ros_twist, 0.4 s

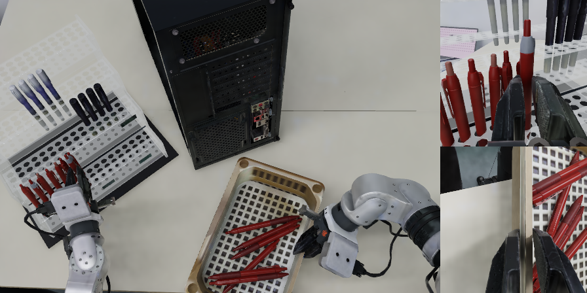R 213 -76 76, -33 56 -76, 29 83 49, 9. L 337 339 125, 94 33 -1, 33 -94 -5, 8. Camera 20 3 868, 45 8 -89, 5 -100 -7

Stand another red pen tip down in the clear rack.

right_twist: {linear: {x: 0.000, y: 0.000, z: 0.000}, angular: {x: 0.00, y: 0.00, z: 0.00}}
right_gripper: {position: 0.000}
left_twist: {linear: {x: 0.003, y: -0.002, z: -0.026}, angular: {x: 0.03, y: 0.09, z: -0.01}}
left_gripper: {position: 0.000}
